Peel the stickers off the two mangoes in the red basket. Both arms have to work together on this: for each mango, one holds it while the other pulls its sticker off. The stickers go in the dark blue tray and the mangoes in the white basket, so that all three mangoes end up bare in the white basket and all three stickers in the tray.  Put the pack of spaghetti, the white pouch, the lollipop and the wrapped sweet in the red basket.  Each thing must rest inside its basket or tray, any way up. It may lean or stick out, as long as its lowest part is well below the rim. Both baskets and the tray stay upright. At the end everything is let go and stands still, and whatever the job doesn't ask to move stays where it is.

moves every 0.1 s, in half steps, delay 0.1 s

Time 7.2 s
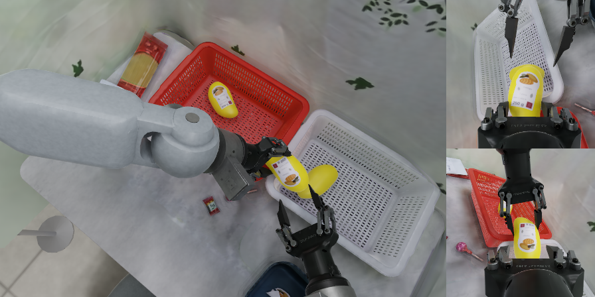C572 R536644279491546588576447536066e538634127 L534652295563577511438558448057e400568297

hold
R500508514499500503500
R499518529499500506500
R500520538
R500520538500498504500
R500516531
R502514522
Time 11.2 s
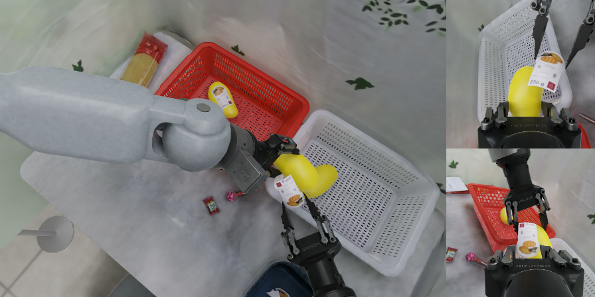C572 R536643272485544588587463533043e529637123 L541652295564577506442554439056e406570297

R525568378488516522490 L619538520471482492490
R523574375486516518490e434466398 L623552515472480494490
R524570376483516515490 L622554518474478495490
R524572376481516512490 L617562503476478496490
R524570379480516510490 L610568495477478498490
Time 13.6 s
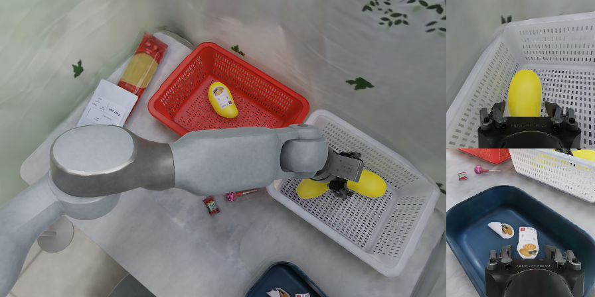C572 R548686213496571571600501505060e503621086 L589681291569572497467528410071e452596276

hold
hold
L498500501
L497498499
L491480501
L483462503498502501500
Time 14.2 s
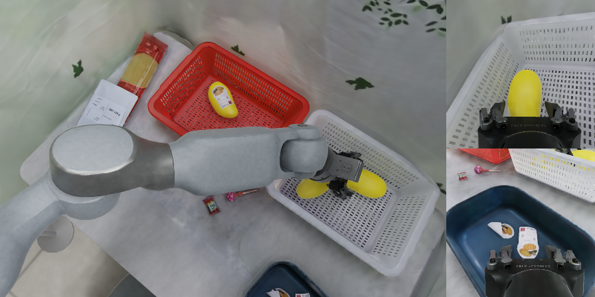C572 R548686213496571571600501505060e503621086 L588680291569572497467528410071e452595277

L471436518496508505500
L458424526494514509500
L438424548495516510500
L423438555496516512500
L410448563496514512500
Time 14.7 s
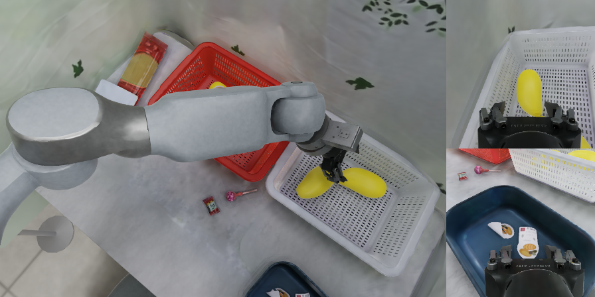C572 R548686213496571571600501505060e503621086 L577665298563576487456521412071e444585286

L404450565497514511500
L396466572503516512500e450470526
L393480574507518515500e459476518
L393496574511520517500
L392504584516520518500
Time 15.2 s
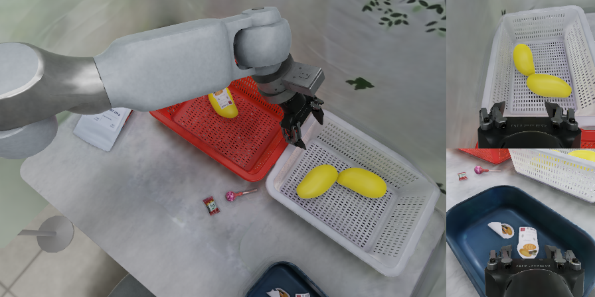C572 R548686213496571571600501505060e503621086 L552656314551583478441516421071e434575293

L389514583517522520500
L388520581518524522500
L388524584521524522500
L389526583523524521500e484494505
L389528583523524521500e482498504
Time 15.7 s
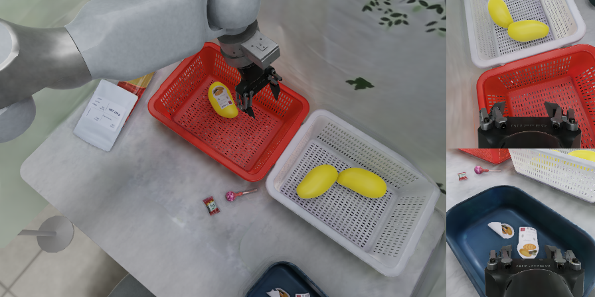C572 R548686213496571571600501505060e503621086 L525660334531594484422515439071e430569295

L392528577520524521500
L401530569519522519500
L411524565518518517500
L437518546515514512500
L458512531510508508500
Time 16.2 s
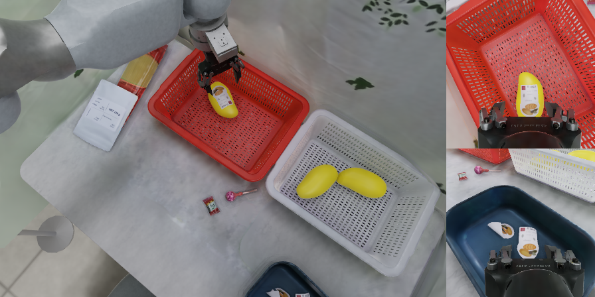C572 R548686213496571571600501505060e503621086 L501667351514599496410511459071e426569296

L480504513505504504500
L493500504
hold
hold
L497500502
L497500502
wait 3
L502520499498500497516
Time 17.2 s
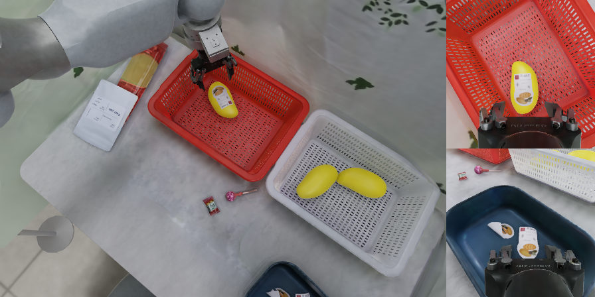C572 R548686213496571571600501505060e503621086 L497667354511599499408510461071e425569296

L503538498496500493516
L504564495493500493512
L511576495494498490500
L510564496496498493500
L502544499
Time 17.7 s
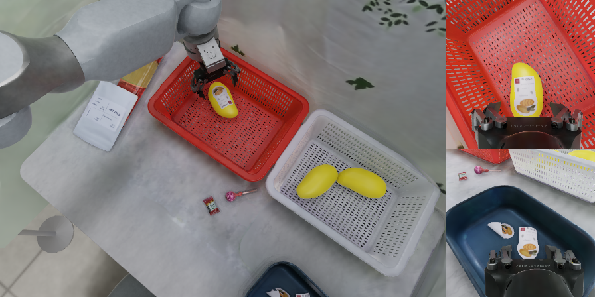C572 R548686213496571571600501505060e503621086 L499680353517598495409514462087e427575295

L506518501
L502508499
hold
hold
hold
R498480501502500499506 L497502499500500500460
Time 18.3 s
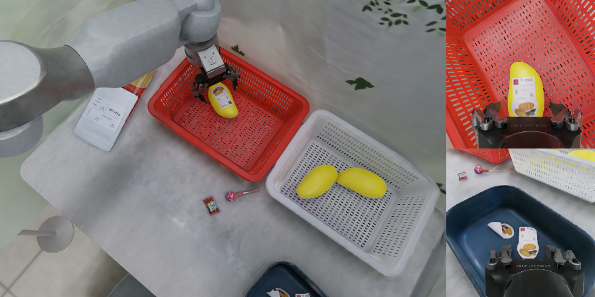C572 R548686213496571571600501505060e503621085 L500683353518598495409514461087e430578293

R499460503502500496506 L499502498500500500460
R497442521508498486500 L499502498500500500460
R493436538516496476500 L502502499500500500460
R492434571524492464500 L502498499500500500460
R494438593529492456500 L501494497500500500460
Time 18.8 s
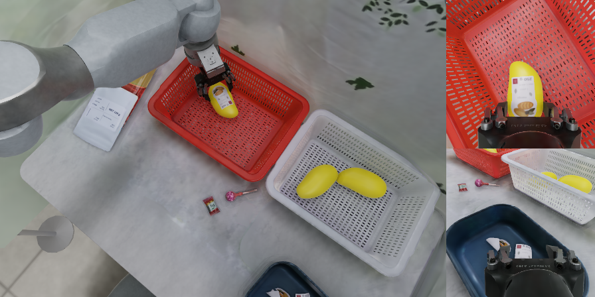C572 R549674219505565576599486506065e501621085 L499683353518598495409514461060e429577294

R495432616529490456500 L506464494
R497432624528488459500 L509438492
R497432631517482471500 L533416477501498497490
R495444628504478483500 L546414457502496496490
R499436623497474492500 L569424429504494495490
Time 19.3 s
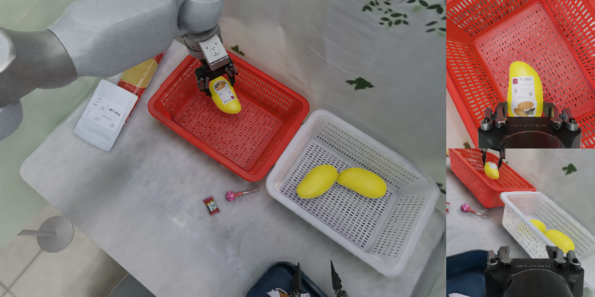C572 R549659248514546588588453511065e507630098 L502672351517598497410514458060e425572296

R498446614492474498500 L581432414506492494490
R500448606488474503500 L591444396505492492490
R497452601485476507500 L594448394506490491490e504494500
R501454596484476508500 L593456392509490492490e515502498
R497458594480476510500 L598462385511494491490
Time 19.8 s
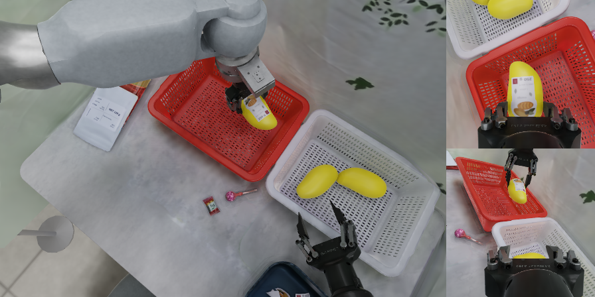C572 R547647274492555583584458535065e535635129 L521657331522597505417522449060e422565297

R502462586480480510500 L589474393514500489490
R499464578482480509500e554464632 L580480405517502489490
R498476558486486508500e530472597 L554492431514504492490
R499482543492490505500 L537502446512508493490e513518494
R498496520495494503500 L511506479508504497490e502516499
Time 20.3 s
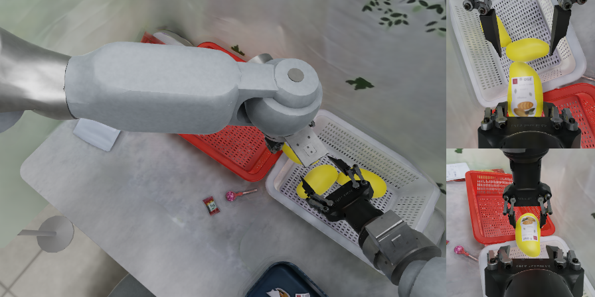C572 R546640291475565571579472554065e551628157 L540652309530594518420535452060e429566295

R498496508 L505500485
R496500500 L502494499
R496500500 L501496502
R496500500 L501496502
R496500500 L501496502
R496500500
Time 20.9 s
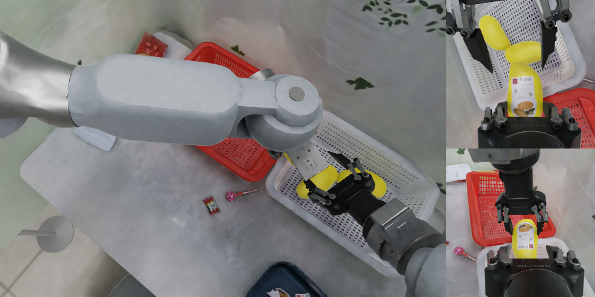C572 R546639293473566570579473556065e552626161 L541653307531593519419536454060e429568295

hold
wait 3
R495510510501502497500
R489520521
R486528523499502498500
R492532521
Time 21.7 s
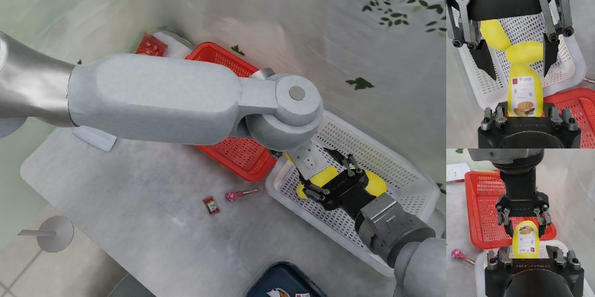C572 R545641296474566571578472555065e551627162 L541653307531593519419537454060e429568295

R495528515
R498524513
R501514506e485508507
R501508502e487508506
hold
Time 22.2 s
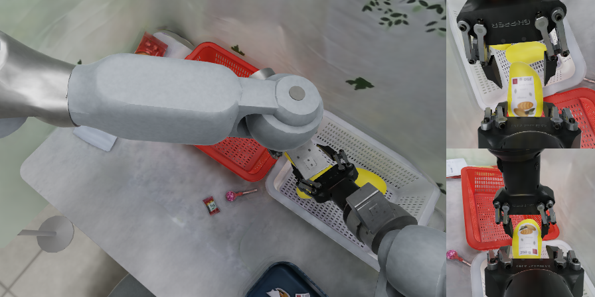C572 R543646299475566570579472555065e548629165 L541653307531593519419537454060e429568295

R503502498
R503502498
R503504498
R502504499
hold
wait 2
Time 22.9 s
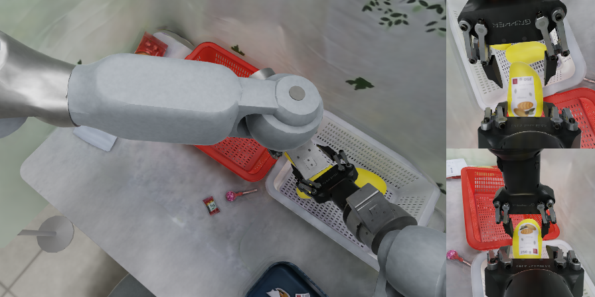C572 R544646299475566570579472555065e547629165 L541653307531593519419537454060e429568295

R500500500499500498460
R500500500499500498460
R500498500500500500460
R499498498500500500463
R499498498500500500463
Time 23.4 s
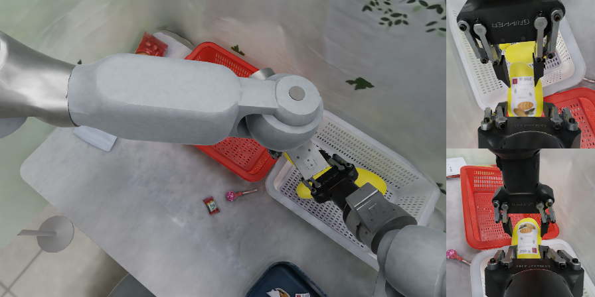C572 R544646299475567570579472555038e547629165 L541653307531593519419536454060e429568295

R500500500500500500463
R499498498
R499496498
R498490497
R497486495
R503482486
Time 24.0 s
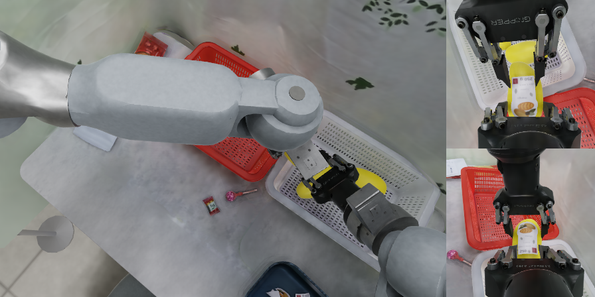C572 R543645298475567570579472555038e548629164 L541653307531593519419537454060e429568295

R512476478
R521472466
R523470457e510498470
R515482472
R507494493
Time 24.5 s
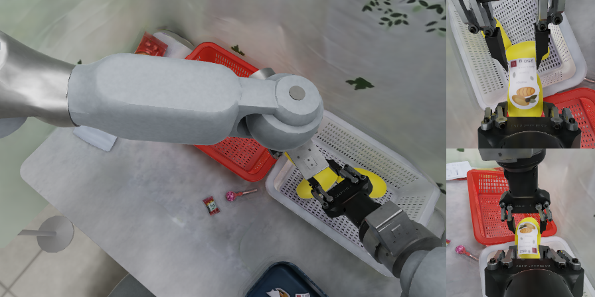C572 R546639291475567570579472555038e550628160 L542653307531593519419537454060e429568295

R502502499
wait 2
R500500481503500505490 L501496497
R498496463506498510490 L504492495
R492514430508498514490 L524496478500510500490
R483528409512498516490 L542502462503518501490
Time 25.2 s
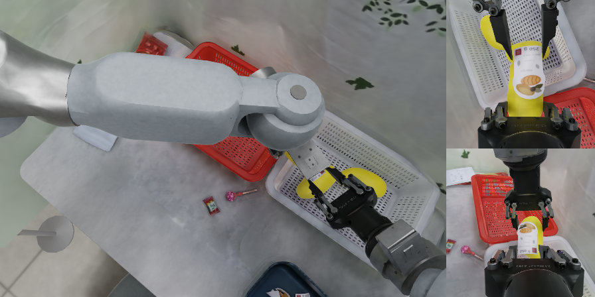C572 R546638286471563572579474555038e548630153 L542652307531593519419537454060e431568295

R473548389512498519490 L561524446504526502490
R471554381513498520490e437518358 L572544438505530504490
R473564378509500518490e439502357 L579562430506532501490
R480574378504502514490 L577566431504530500490e571550458
R486578384498502508490 L573572431500526496490e553562460
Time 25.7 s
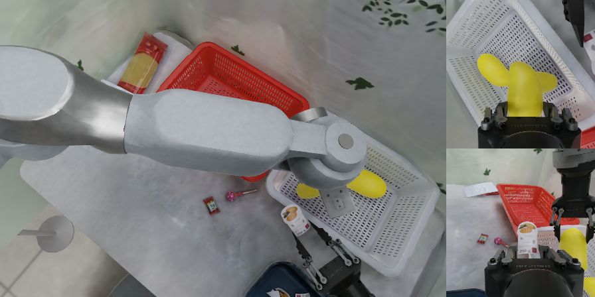C572 R539650259460549577581481555038e534635123 L560660291535593514410537478060e445571289

R493584387493504504490 L572574427494524490490
R501586396487504498490 L557574448493520485490
R507592401482506494490 L545574463493516485490
R510590425484506493490 L524562485494510490490
R506588442485504495490 L515546493494506494490
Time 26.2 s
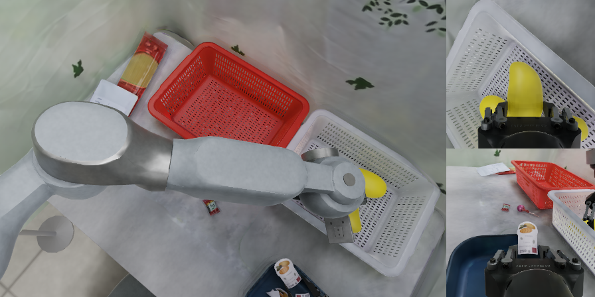C572 R538672233462555574583485554038e522629101 L576677276546589502412546494060e454585281

R504568469490504495490e496488482 L508522505
R502552487492502495490 L503508501e499516494
R498526497 Le498512497
R502508499 L501502494
R504498502
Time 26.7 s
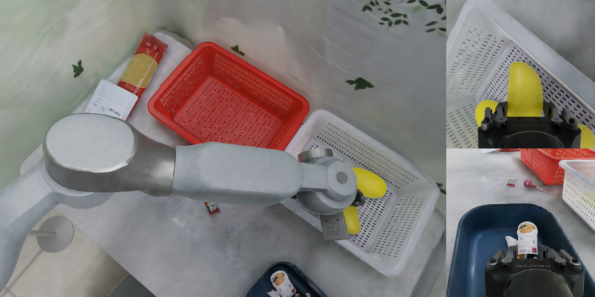C572 R538685226465562570584487553038e520627097 L577681276548588500412548494060e454589279

R504498502
R504498502
R504498502
R504498502
hold
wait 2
